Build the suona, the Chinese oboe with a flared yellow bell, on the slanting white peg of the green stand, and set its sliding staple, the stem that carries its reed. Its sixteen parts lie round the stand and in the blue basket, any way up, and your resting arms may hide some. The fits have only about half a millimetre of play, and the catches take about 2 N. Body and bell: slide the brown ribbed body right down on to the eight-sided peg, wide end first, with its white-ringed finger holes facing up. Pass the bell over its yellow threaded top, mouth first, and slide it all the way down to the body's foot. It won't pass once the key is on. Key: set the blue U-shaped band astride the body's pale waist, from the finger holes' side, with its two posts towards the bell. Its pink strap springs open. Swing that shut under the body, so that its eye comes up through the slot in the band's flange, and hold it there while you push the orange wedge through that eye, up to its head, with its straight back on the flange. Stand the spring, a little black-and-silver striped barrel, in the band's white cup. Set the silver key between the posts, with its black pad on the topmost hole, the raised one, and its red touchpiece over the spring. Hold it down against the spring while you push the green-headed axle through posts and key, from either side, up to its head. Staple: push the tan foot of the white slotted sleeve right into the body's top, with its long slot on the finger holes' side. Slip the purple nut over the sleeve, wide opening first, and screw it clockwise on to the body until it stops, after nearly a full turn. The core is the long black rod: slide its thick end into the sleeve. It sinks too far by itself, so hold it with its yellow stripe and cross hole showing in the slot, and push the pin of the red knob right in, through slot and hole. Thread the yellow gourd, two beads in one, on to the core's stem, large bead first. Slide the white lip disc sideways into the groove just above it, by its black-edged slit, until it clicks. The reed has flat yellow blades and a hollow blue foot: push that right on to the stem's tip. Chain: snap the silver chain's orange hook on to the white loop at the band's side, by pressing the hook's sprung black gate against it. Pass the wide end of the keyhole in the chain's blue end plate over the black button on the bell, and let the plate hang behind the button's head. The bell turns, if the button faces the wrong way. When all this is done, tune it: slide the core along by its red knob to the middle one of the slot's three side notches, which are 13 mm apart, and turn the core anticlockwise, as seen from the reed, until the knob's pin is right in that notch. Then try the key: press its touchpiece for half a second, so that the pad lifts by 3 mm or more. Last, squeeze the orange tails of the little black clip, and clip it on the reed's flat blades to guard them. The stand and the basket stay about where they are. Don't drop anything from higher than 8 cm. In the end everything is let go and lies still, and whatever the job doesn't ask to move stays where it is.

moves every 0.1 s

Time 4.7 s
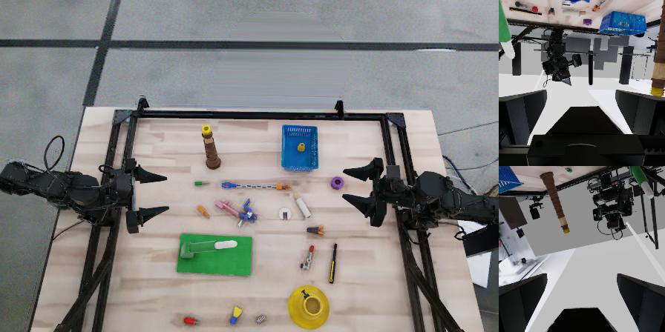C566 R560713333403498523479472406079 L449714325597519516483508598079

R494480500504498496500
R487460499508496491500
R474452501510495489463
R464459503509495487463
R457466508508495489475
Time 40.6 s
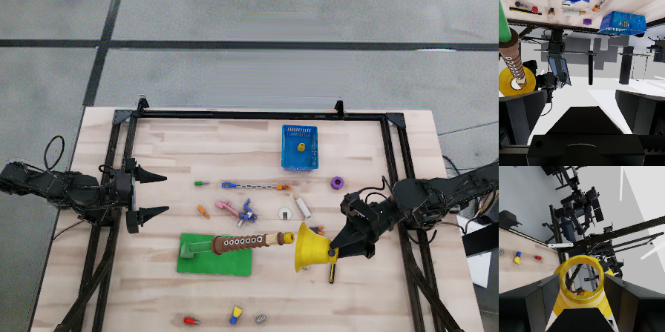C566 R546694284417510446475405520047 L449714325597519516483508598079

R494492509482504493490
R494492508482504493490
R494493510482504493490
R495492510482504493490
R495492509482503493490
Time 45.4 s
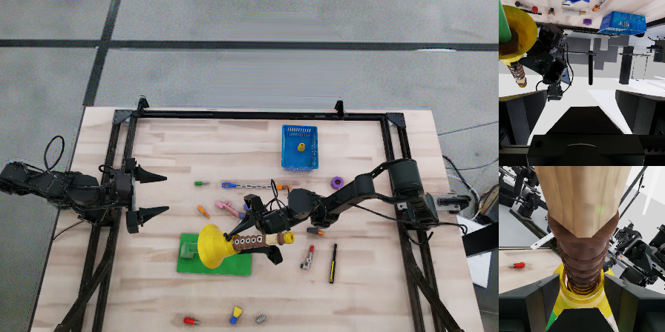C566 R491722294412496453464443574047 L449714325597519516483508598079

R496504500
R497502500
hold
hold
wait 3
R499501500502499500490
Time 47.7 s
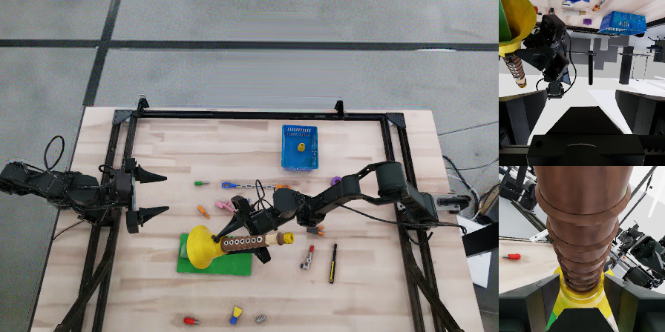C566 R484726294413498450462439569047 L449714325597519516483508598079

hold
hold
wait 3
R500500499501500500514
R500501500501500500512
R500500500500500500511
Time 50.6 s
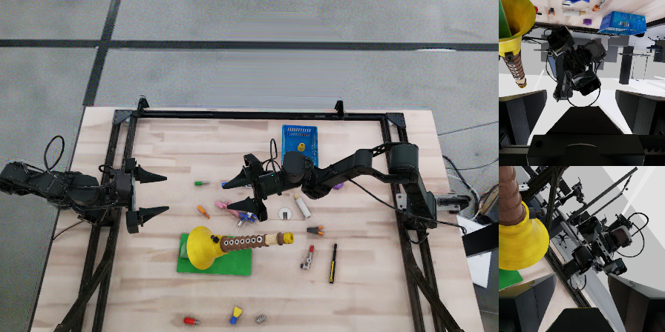C566 R485718323406495467485418556058 L449714325597519516483508598079

R496486532510508505500
R496486531510508504500
R498487530510507504500
R499485533511508504500
R499486532510508504500
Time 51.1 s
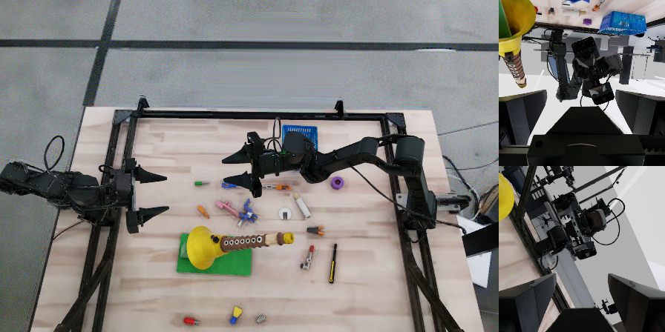C566 R483711340402493479498408540058 L449714325597519516483508598079

R500486532510508503500
R501485532510508503500
R502486531510508503500
R503486531510508503500
R504485533511508503500
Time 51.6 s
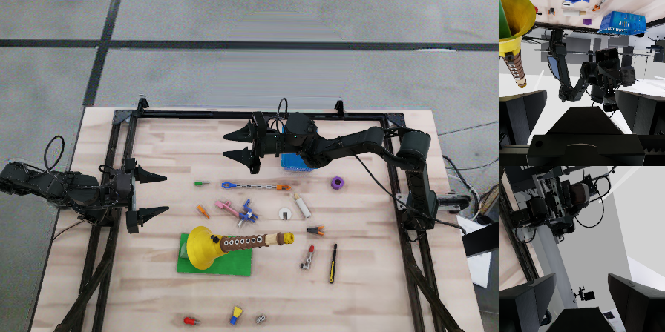C566 R484704356401491490507403524058 L449714325597519516483508598079

R504486531510508503500
R505486531510508502472
R506485532511509501472
R506486530511508501482
R507488529511508500500
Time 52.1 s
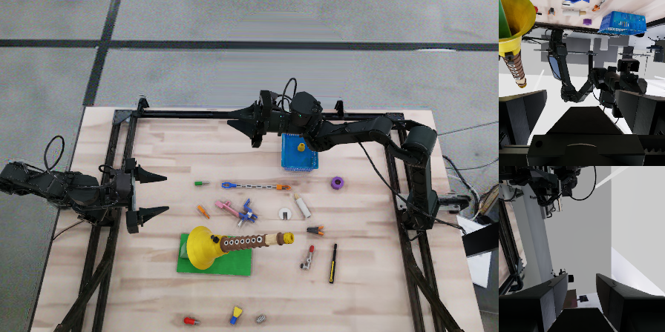C566 R486698371401489501511401506031 L449714325597519516483508598079

R508487531512509499500
R507489528510508499500
R506490528510508498500
R507489532512510497500
R505492523510507497500
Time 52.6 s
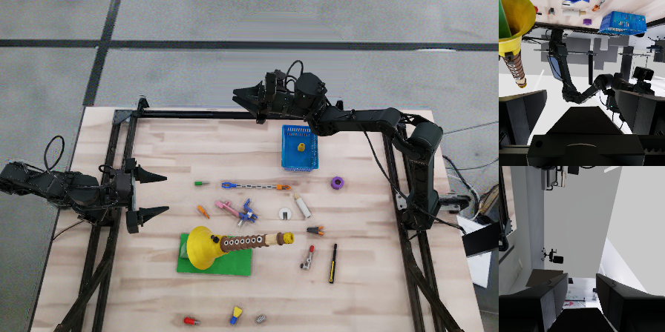C566 R489693386401491513508401485031 L449714325597519516483508598079

R503496521509507495500
R502498523511508492500
R499503522512509488500
R496509516511507486500
R490517504508504483500
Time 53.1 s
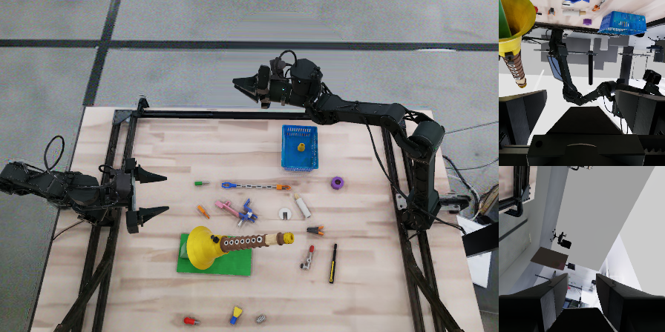C566 R489695396403505525486407467031 L449714325597519516483508598079

R488522497507502482500
R486526487505500482500
R486528482503499483500
R490520485501499489500
R493518484501498490500
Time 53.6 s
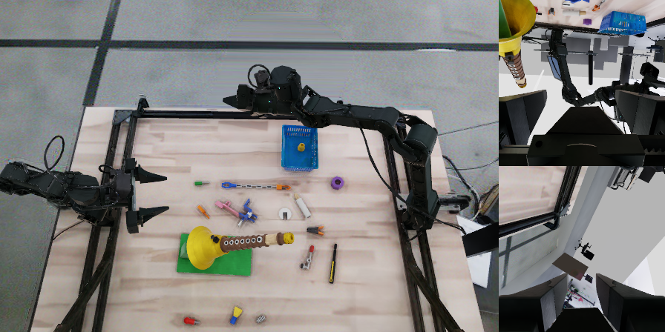C566 R484707390408529524463416461031 L449714325597519516483508598079

R493522480501497488500
R492522478501497488500
R493522477501497488500
R494522475501496487500
R495522475501496488500
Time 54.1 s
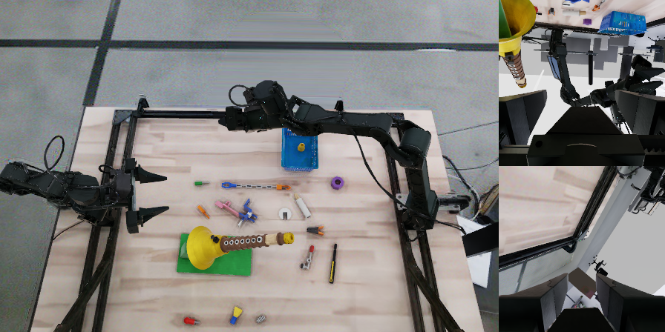C566 R481718378415548519449426456031 L449714325597519516483508598079

R497523475501496488500
R498523473501496488500
R499521473501496488500
R500521472502495488500
R502521472502494487500
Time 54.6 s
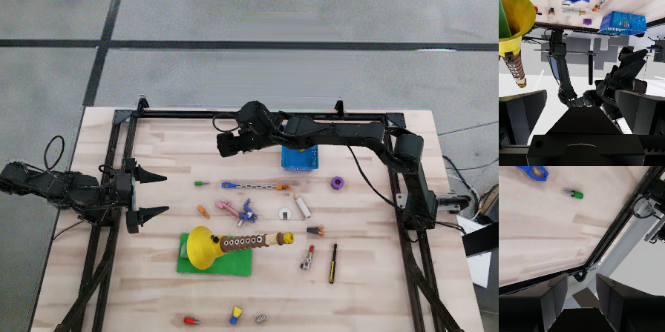C566 R481729364425565514438439450031 L449714325597519516483508598079

R502519474502495489500
R504518474502495489500
R507519472503494488500
R507517476503495489500
R508516475503494489500
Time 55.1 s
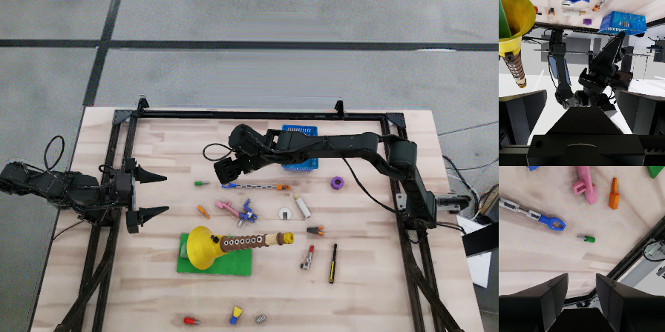C566 R485738351438578510433454442030 L449714325597519516483508598079

R510517473503493487500
R508514478503494489500
R510514477504494489500
R514515476505493488500
R511512479503494490500
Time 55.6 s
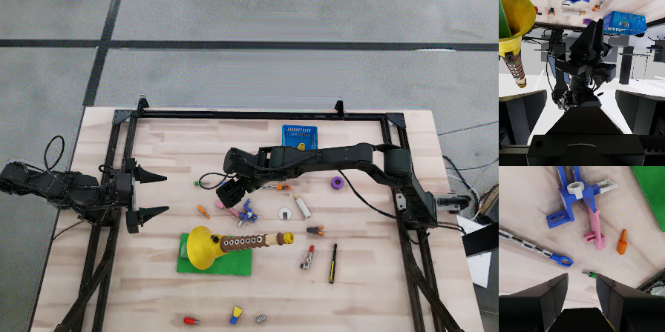C566 R491745339454589508433472431030 L449714325597519516483508598079

R512510479503494490500
R516512477505492488500
R513509481504494491500
R512508485503494492500
R513507486504494491500
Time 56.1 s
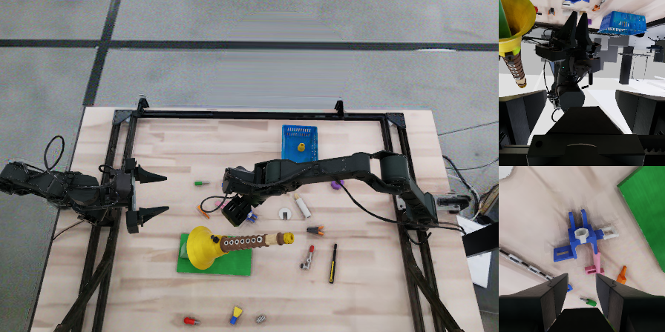C566 R497749330468594509437487423030 L449714325597519516483508598079

R514507484504494491500
R508504490503496494500
R506503493502497496500
R507502493502497496500
R508503492502496495500
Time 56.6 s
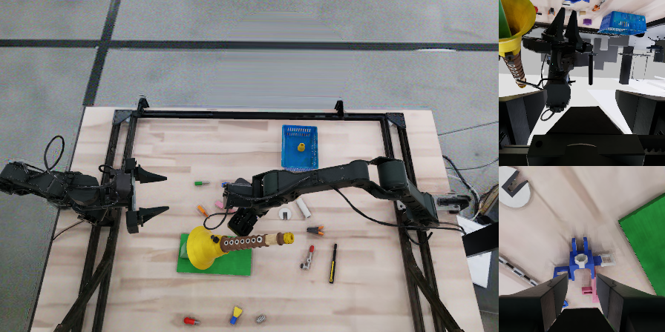C566 R502751325477597511443496418030 L449714325597519516483508598079

R506502494502497496500
R505501495502498497500
R504501497502499498500
R503501497501498498500
R503502497501498498500
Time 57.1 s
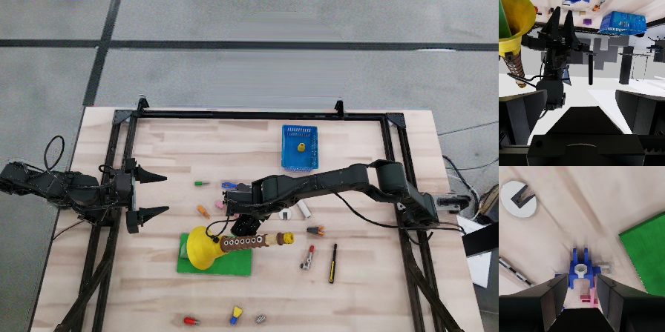C566 R504752323482597513445501416030 L449714325597519516483508598079

R503502496501498498500
R503501496
hold
hold
hold
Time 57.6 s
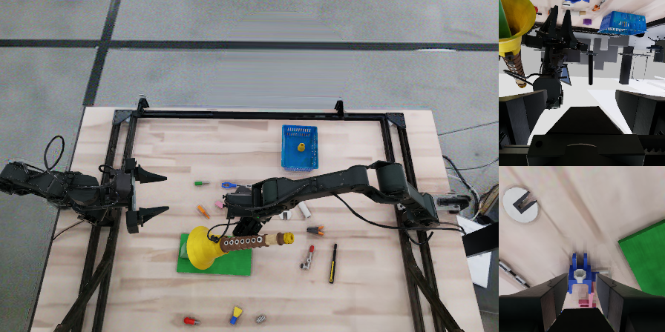C566 R505752322483598513447502415030 L449714325597519516483508598079

hold
R499508502500500499500
R498515503
R498516503
R498512502
R498510501
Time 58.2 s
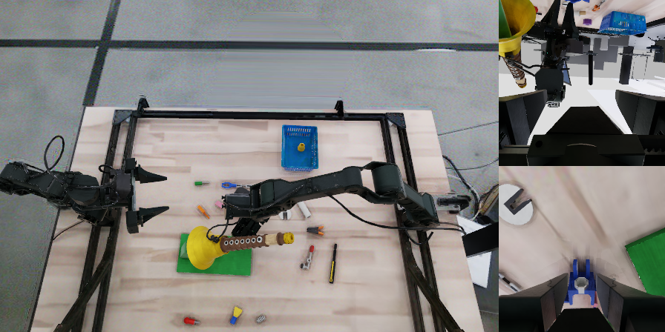C566 R505758323484598514447503416030 L449714325597519516483508598079

R498509501
R499506500
R500504501
R499504500
R499505501
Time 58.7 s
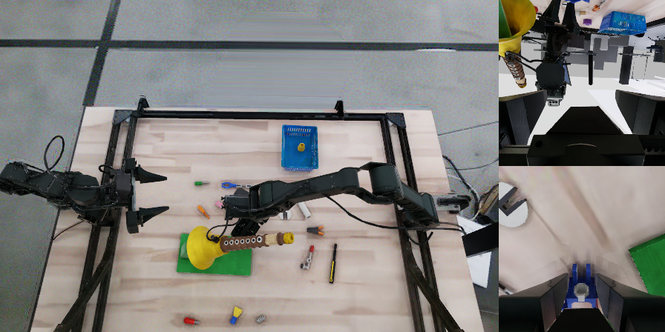C566 R504760323484598514447503416030 L449714325597519516483508598079

R499506500
R499505500
R499505500
R499502500
hold
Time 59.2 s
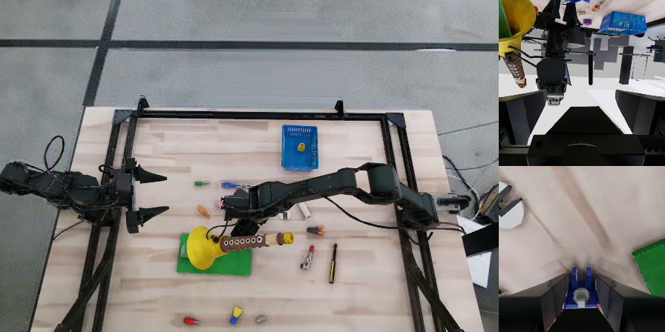C566 R504762324484598514447503415030 L449714325597519516483508598079

hold
hold
R500500499501500500469
R500500500501500500469
R500500500500500500480
R500500500500500500480
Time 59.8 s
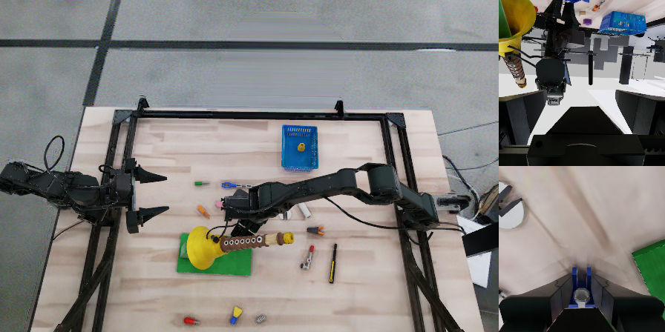C566 R504762324484598514447504415020 L449714325597519516483508598079

R500500499500500500480
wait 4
R500488500
R501477500
R501477506501495500490
R503485512503491498490
R504488517504486497490
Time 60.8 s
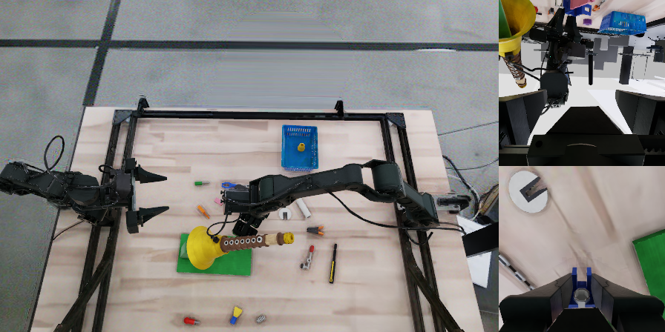C566 R505755326484598515454506411020 L449714325597519516483508598079

R505488520505484497490
R506486521505482497490
R507486521505482496490
R508487521505482496490
R508486521506481496490
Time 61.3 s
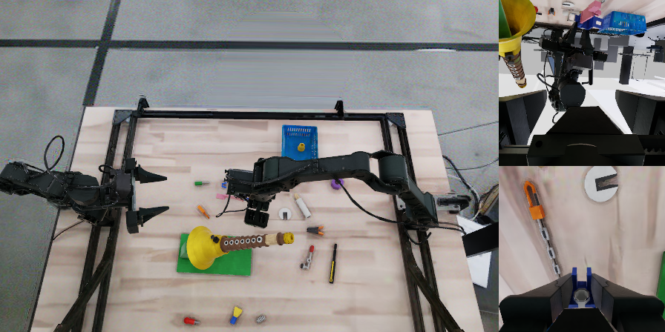C566 R508748337486597518484515402020 L449714325597519516483508598079

R508487521506482496490
R509487521505482495490
R509487521505482496490
R510486521505482496490
R511487519505481495490
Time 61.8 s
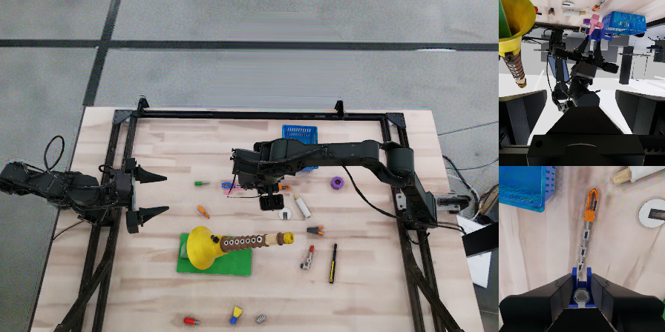C566 R512742348487597521517523404020 L449714325597519516483508598079

R511487519504481495490
R512486519504482495490
R512487519504482495490
R511488517504482495490
R511487515505482495490
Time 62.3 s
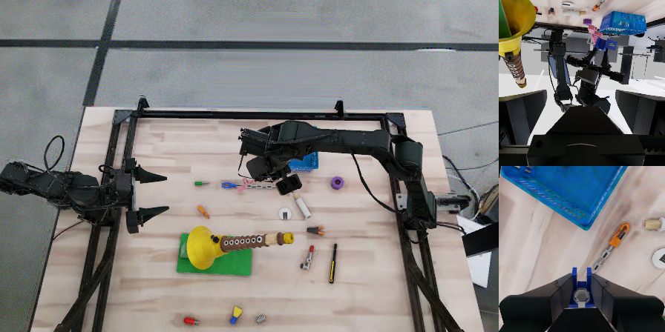C566 R518735357489597523548525416020 L449714325597519516483508598079

R511487513505482495490
R510488513504481495490
R508489510503481495490
R507488509504481496490
R506488506504481496490
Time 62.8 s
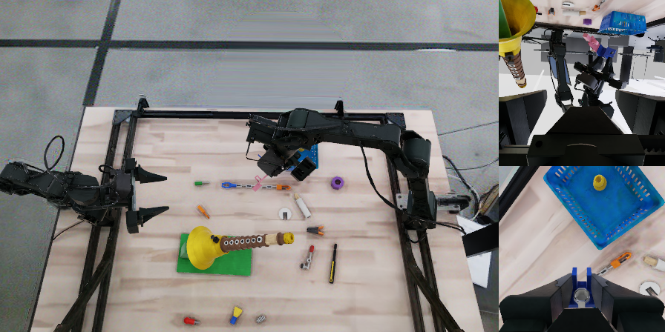C566 R522729362489596525574525438020 L449714325597519516483508598079

R506489506504482496490
R505489505504482497490
R504489504504481497490
R503490501504481497490
R501490499504481497490
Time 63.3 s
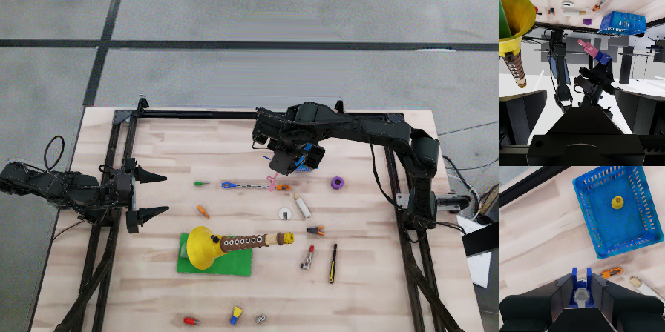C566 R523724364486595526591523467020 L449714325597519516483508598079

R500490498504481498490
R499490498504481498490
R497490495505481498490
R496490494505482499490
R495490492505481499490
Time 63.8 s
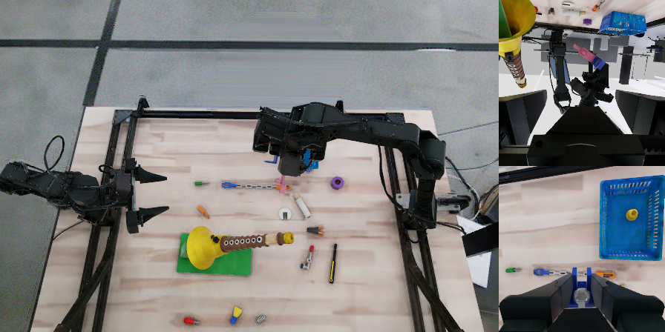C566 R521719361480594527598521500020 L449714325597519516483508598079

R495490491505481499490
R494491489505481499490
R492490488505481500490
R491490486505481500490
R490490484505482501490
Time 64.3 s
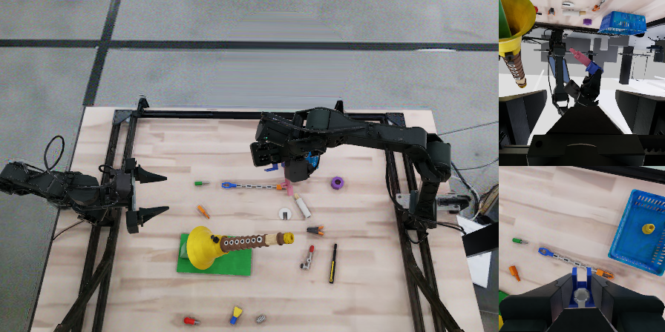C566 R517714355472592527592519533020 L449714325597519516483508598079

R490490482505482501490
R489490480505481502490
R488490479505481502490
R488490477506481503490
R488489475506482503490
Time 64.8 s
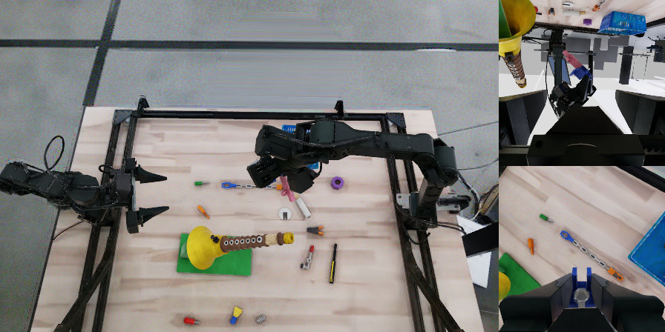C566 R511709344460589524576517563020 L449714325597519516483508598079

R489489474506482503490
R490489473505482503490
R490489473506481503490
R491489473506482504490
R492489472506482504490
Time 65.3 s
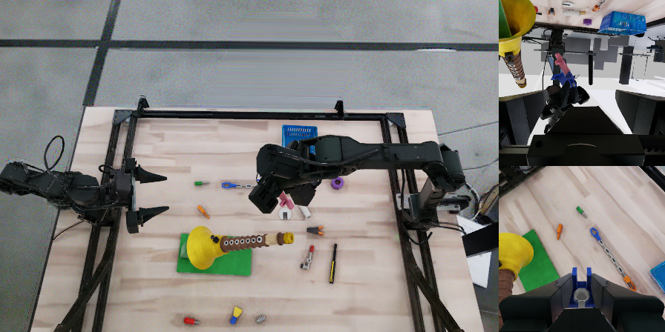C566 R506704330449584517552514585020 L449714325597519516483508598079

R493489472506482504490
R493488471507482504490
R494488471507482504490
R495488471507482504490
R497488473506484504490
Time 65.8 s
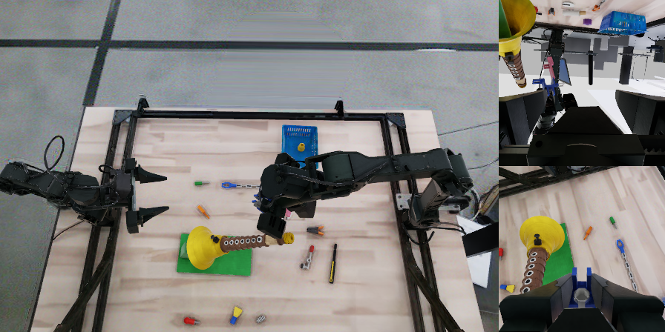C566 R503699315440579509522506597020 L449714325597519516483508598079

R497489474506485504490
R498490478505487504490
R498491482504489504490
R500494485503493502490
R500498487502497501490
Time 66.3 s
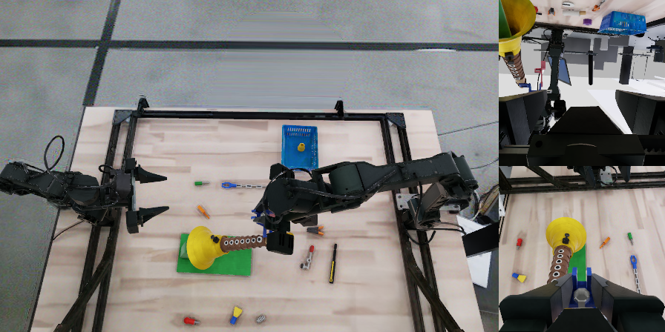C566 R503695304435576502504500600020 L449714325597519516483508598079

R500500486
R500501486
R500500492
R500500493
R500501492
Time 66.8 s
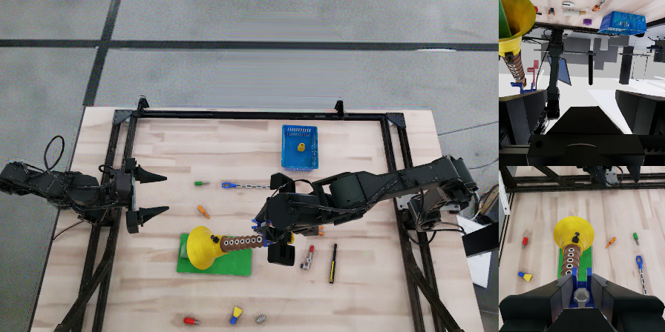C566 R503695299434575503503499600020 L449714325597519516483508598079

R500500491
R500500495
R500501497
R500501496
R500502495
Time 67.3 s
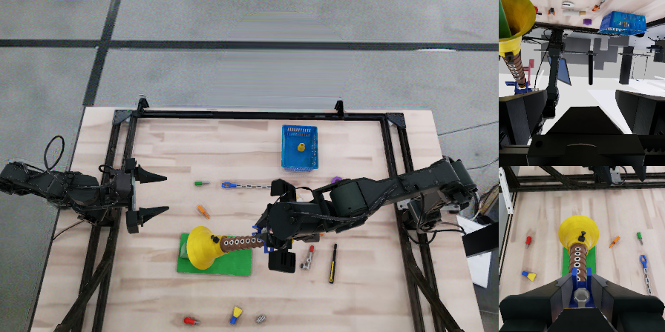C566 R503696296434575503503499600020 L449714325597519516483508598079

R500501496
R500501497
R500501497
R501501498
hold
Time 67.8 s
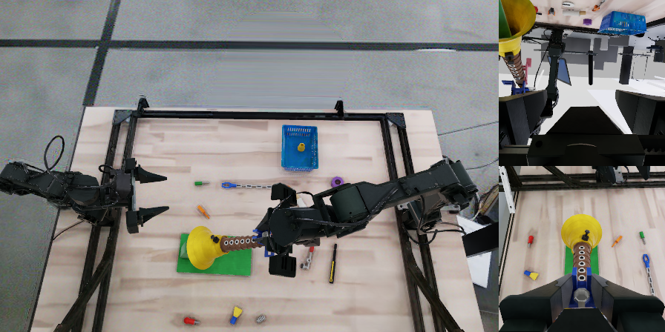C566 R503696294435576503503499600020 L449714325597519516483508598079

hold
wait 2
R499499501498501501490
R499500501497501501490
R499499501496502501490
R500499501496502501490
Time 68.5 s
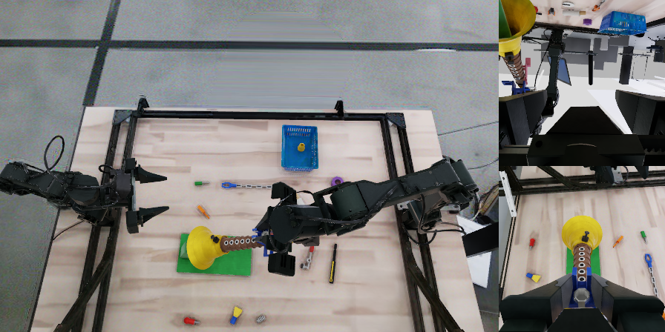C566 R503696295433575501505503600020 L449714325597519516483508598079

hold
hold
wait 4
R499499500
R499499500498501500490
R499499501497501500490
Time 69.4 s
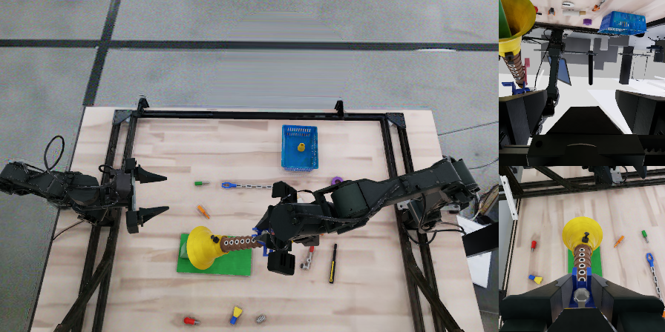C566 R503696295433574500507506600020 L449714325597519516483508598079

R500499501497501500490
hold
hold
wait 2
R500500500
R500501500499501501490
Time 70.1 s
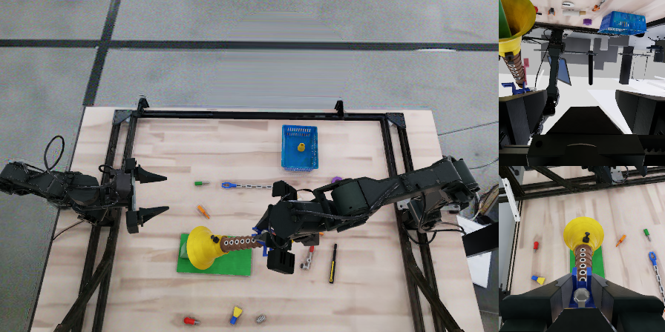C566 R503695295433574499507508599020 L449714325597519516483508598079

R500502500498501501490
R500502501
R501502500498501500490
R502503500
R502504500
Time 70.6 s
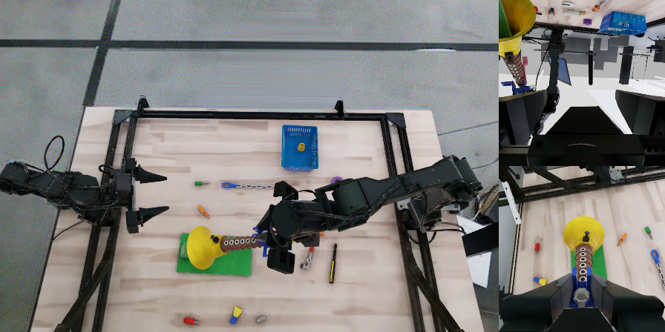C566 R503696295432573498509511599020 L449714325597519516483508598079

R502504500
R502503500
R501502500
hold
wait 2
R502504500
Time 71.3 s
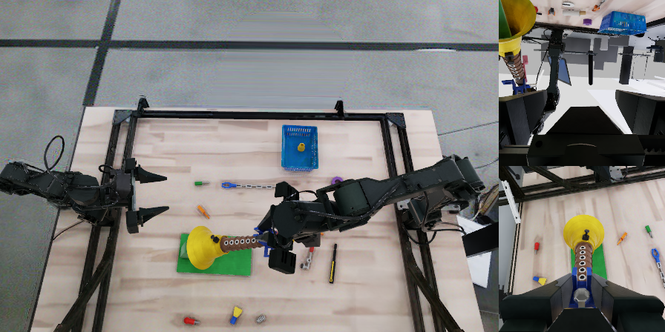C566 R504697296432573498509511599020 L449714325597519516483508598079

R503506499
R503505499
R503506499
R503506499499500499490
R502506499
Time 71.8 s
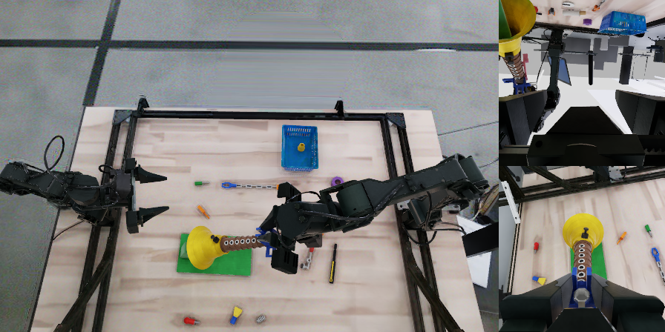C566 R505698296431572498510512599020 L449714325597519516483508598079

R503507499
R503508499
R501504499
R501504500
R501504499
R501504499
R501504499
R501504499
R501504499
R501504499
R501504500
R501504499
R500504500
R500504500
R501503499
R501503499
R501504500
R500503500
R500504500
R501504499
R501504499500500499514
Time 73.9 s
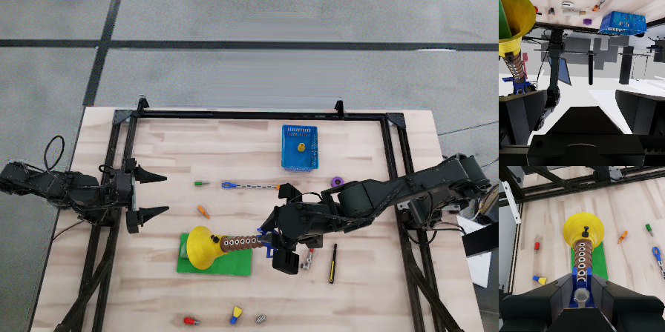C566 R505699295431572498510512599020 L449714325597519516483508598079

R500503500500500499512
R500503499500500499510
R501502501
hold
R500502501
hold
hold
R501502501
R501502501
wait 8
R500499500
R499498500
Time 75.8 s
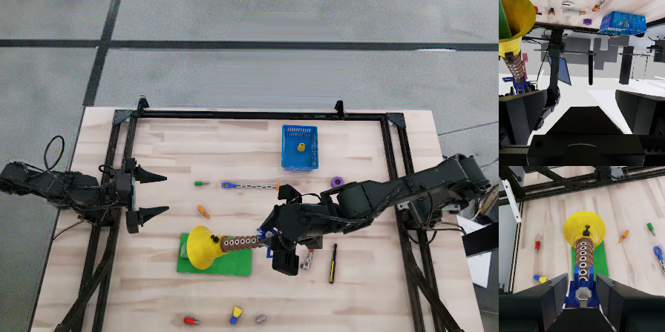C566 R505700295431572498510512599030 L449714325597519516483508598079

R498497500
R497496501
R498497500
R499498500
R500498500499500501469
